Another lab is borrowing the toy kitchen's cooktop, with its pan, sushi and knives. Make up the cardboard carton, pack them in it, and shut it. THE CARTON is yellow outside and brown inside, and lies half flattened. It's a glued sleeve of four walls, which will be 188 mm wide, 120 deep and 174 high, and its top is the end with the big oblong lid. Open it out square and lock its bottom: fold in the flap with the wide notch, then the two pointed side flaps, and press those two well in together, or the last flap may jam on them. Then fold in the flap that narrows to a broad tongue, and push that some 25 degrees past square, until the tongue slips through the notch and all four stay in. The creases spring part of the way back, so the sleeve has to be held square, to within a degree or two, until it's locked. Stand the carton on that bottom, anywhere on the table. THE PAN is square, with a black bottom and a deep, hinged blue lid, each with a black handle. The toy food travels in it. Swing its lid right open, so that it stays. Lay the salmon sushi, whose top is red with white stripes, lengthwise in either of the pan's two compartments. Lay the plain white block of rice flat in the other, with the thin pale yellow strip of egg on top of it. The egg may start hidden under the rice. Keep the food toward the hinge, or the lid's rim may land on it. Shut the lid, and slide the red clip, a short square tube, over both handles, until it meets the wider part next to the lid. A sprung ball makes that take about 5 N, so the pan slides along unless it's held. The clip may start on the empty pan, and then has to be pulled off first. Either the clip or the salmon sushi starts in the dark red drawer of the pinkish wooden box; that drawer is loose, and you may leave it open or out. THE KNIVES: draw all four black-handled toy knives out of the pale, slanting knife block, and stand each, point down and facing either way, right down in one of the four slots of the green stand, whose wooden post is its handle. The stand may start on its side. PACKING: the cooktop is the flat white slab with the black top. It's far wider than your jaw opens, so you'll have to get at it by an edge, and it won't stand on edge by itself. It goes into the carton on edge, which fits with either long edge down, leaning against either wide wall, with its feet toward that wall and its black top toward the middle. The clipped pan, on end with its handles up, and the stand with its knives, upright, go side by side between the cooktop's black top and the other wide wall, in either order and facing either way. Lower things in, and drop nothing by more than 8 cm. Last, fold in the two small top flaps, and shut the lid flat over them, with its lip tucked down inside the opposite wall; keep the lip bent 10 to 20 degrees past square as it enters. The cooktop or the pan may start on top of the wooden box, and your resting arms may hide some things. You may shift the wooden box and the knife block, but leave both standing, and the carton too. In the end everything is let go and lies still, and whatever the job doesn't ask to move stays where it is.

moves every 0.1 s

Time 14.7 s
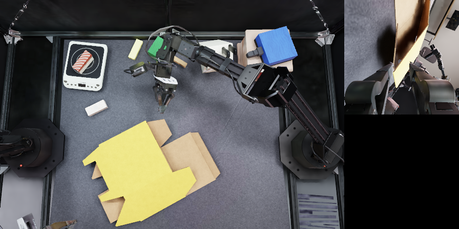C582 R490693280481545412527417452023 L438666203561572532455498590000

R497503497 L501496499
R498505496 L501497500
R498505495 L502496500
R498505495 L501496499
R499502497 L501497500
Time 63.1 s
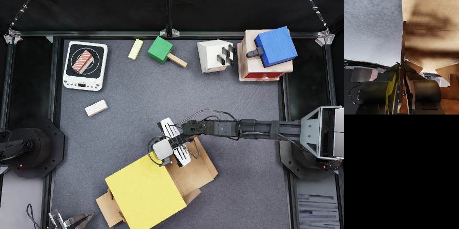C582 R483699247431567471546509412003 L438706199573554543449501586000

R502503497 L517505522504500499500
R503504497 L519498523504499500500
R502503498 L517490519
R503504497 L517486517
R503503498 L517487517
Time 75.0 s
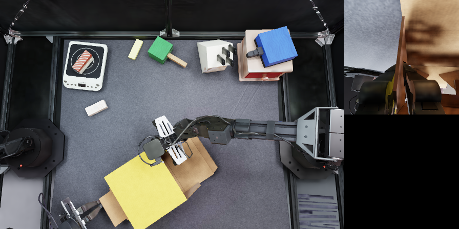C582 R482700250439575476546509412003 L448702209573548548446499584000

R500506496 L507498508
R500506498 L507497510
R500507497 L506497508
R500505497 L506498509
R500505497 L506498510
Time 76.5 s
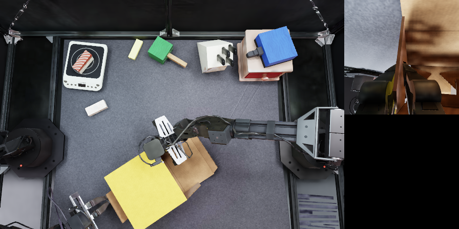C582 R482700250439575476546509412003 L455700213574548547446500584000

R500507497 L508498511
R500506497 L507499512
R500505497 L509499512
R500506497 L507499512
R500506497 L506500512
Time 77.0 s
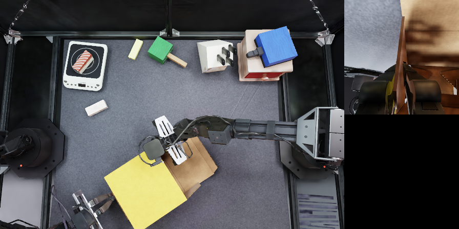C582 R482700250439575476546509412003 L458700215574548547446500584000

R501506497 L507500511
R501506498 L509500512
R501507497 L507500511
R500506497 L506501511
R500505496 L507501512
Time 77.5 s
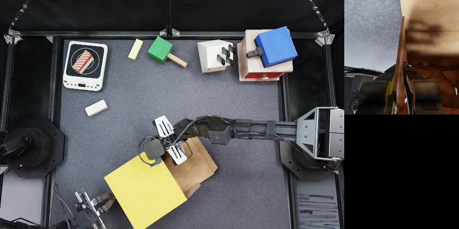C582 R482700250439575476547509412003 L459700216574548547446500584000

R500505497 L509501513
R500506496 L509500514
R500506497 L510501516502497500500
R501507496 L511500518502497500500
R499505497 L513500519502497500500
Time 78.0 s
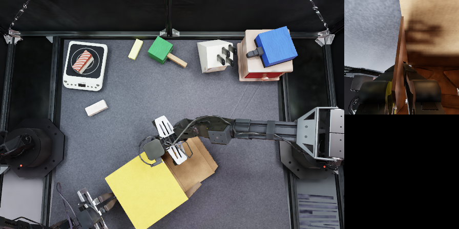C582 R482700250439575476547510412003 L461700216575549545448500586000

R500506497 L500500500500500500500
R500506497 L500500500500500500500
R500506497
R500506497
R500506497
R499506497 L497499499501498499500
R499505497 L493499498501496499500
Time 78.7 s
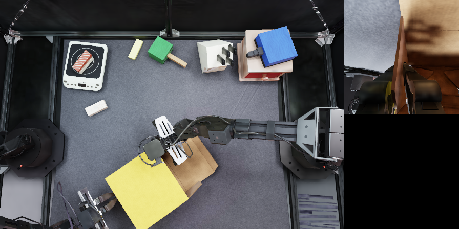C582 R482700250439575476547510412003 L461700216575548546448500585000

R500506497 L493499497501496498500
R500506497 L492501496502496498500
R500506498 L491499495502496498500
R500506498 L491500495501497499500
R500506497 L493497495501498498500
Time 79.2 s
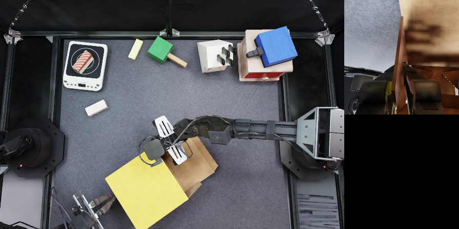C582 R482700250439575476547510412003 L458698215573546550444499583000

R500506497 L495495494501499497500
R500505497 L496495497501498497500
R500507497 L498494498502499497500
R499505497 L499492497502500497500
R500506497 L500494497
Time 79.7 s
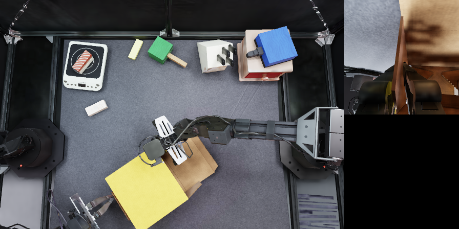C582 R482700250439575476547510412003 L457696214574542552443499582000

R500506496 L504496500
R500505497 L507497503
R500505498 L508497503
R500506497 L509498506
R500507497 L510498507
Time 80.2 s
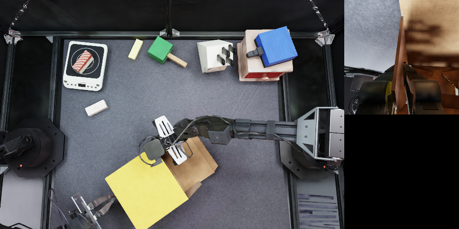C582 R482700250439575476547510412003 L459695215575541552443499582000

R500506496 L509498506
R500506497 L509499506
R499505497 L510499508
R499506497 L509499507
R500506497 L511500512
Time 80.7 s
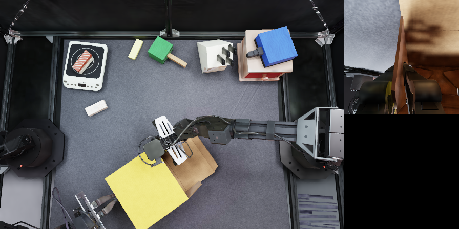C582 R482700250439575476547510412003 L461695215576541551444500583000

R500506497 L512500512
R500506497 L511501513
R500506497 L512501514
R499504497 L512502515
R500507497 L511501513
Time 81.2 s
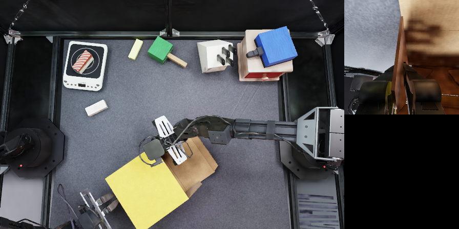C582 R482700250439575476547510412003 L465695217576541550445500583000

R500506497 L510501513
R499505498 L510502513
R500506499 L509503514
R499505498 L509503514501497500500
R500506497 L508504514
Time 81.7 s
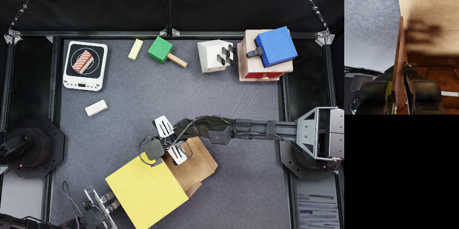C582 R482700250439575476547510412003 L468695219576541550445501583000

R500505497 L508505514
R500506498 L507504512
R500506497 L504504511
R500505498 L503504510
R500506497 L503504510
R499504497 L503503509
R499505497 L503503510
R500506497 L503504510
R500506497 L503503510
R500506497 L503503510
R500506497 L503503510
R500505497 L502503510
R500506497 L503503510
R500505498 L503503510
R501507497 L502504509
R500506497 L502503510502497500500
R500506497 L503503510
R500506497 L502504510
R500506499 L503503509
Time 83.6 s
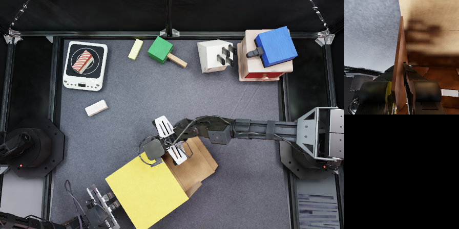C582 R482700250439575476547510412003 L469696220576541550445500583000

R500506496 L502504510
R500506497 L502503510
R500506497 L502503510
R500507497 L502503510
R500505497 L502503509
R500505497 L497505506
R500507497 L493506503
R500506497 L489507500
R500505497 L485508496
R500506497 L481506490
R500506497 L479504487
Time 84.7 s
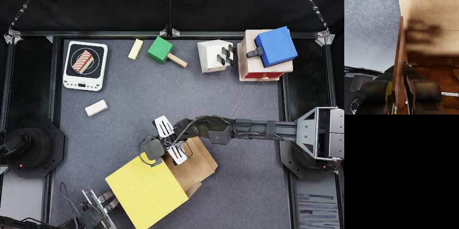C582 R482700250439575476547510412003 L465697219575540553443500582000

R499506497 L477504485
R500506497 L477502484
R500506497 L475496483497500504500
R500506497 L474492482495500507500
R500506497 L476488482494500507500
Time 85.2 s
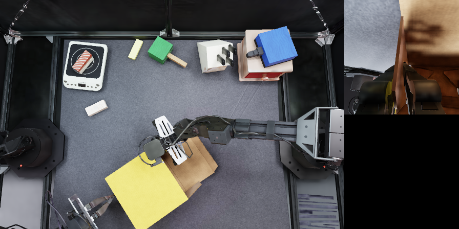C582 R482700250439575476547510412003 L455696213572546552443498582000

R500506496 L479489483494500506500
R500506497 L483490487495499505500
R501506497 L486491488495500504500
R501506497 L488493490497500504500
R501506496 L490494490497501503500
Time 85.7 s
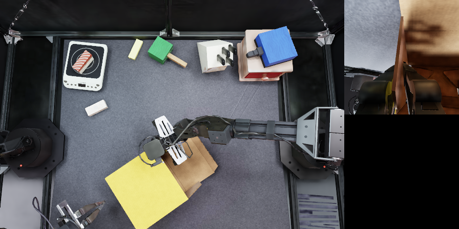C582 R482700250439575476547510412003 L449692209568553550442498582000

R500506496 L491494491497500503500
R500506497 L492495490497501502500
R500506498 L492495490497501502500
R500506497 L493495491497501502500
R500505498 L495496492
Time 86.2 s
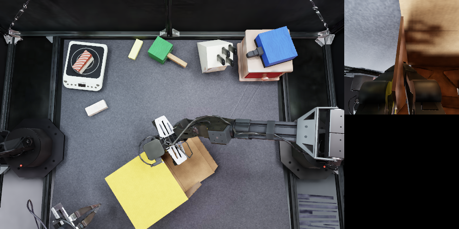C582 R482700250439575476547510412003 L446691208566557548442498582000

R500506498 L497497494
R500506497 L498498495
R499505498 L498498495
R501506497 L498499495
R500506497 L498499495
R500505497 L498499495
R500506497 L498499495
R500506496 L498499495
R501507497 L498499495
R501506497 L498499495
R500507497 L498499495
R500506497 L499499495
R500506495 L499498496
R500505498 L499499497
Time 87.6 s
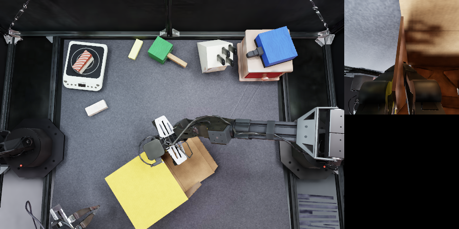C582 R482700250439575476547510412003 L446690207567558547443499582000

R500505498
R501506498 L500500498
R500506497
R501506496
R500506498 L500500498
R501506497
R500507496
R500506497
R500505497
R500506497
R501506496
R500506498
R500490498 L499491507500505506500
R498474499 L499481513499510511500
R499470500497503498498 L499476521498512514500
R498466499494507499498 L500477527497512514500
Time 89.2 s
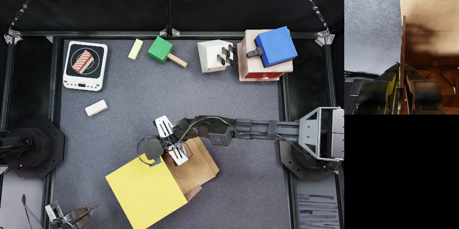C582 R484698249443579475545504411003 L445683209564567537456493589000

R498467498490512499498 L499479528497512514500
R499469494487515499499 L497480527497513514500
R503474492486516498499 L496481529497514513500
R506476490486517497499 L495481528496514512500
R510479488485517496499 L494482529496515511500
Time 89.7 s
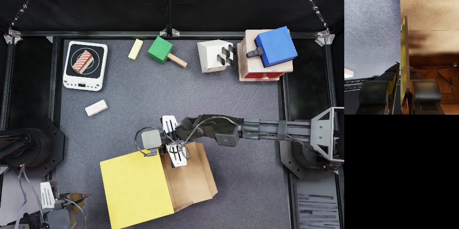C582 R486692248443578474521483404002 L444672219557580518481492598000

R512480487485516496499 L492484529497515511500
R513481483485515496499 L490484528496515510500
R514481481485515496499 L489486527496515509500
R514480482485515496499 L487486525495516508500
R515480482485516496499 L486486523495515507500
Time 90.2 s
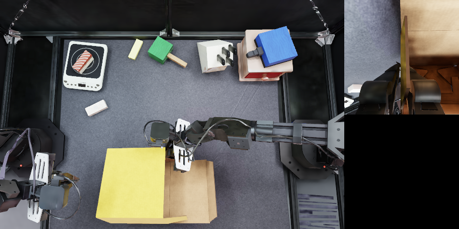C582 R493689244444578471493460408002 L439663230548588499511495599000

R516481481485515495499 L486485522495514505500
R516481481485515496499 L486485519495514505500
R516482481485515496499 L493490511496507503500
R517482481485515495499 L499495504497501502500
R517482482486515495499 L503499496
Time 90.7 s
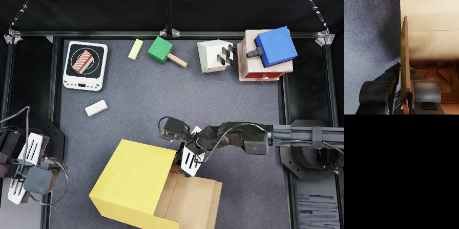C582 R501686239445577467465443425002 L433659237543590489526500597000

R518483483486515495499 L505500497
R517483481485515495499 L506500497
R516482482485515495499 L506500498
R514483482485515495499 L506501498
R512483483485514495499 L505500498
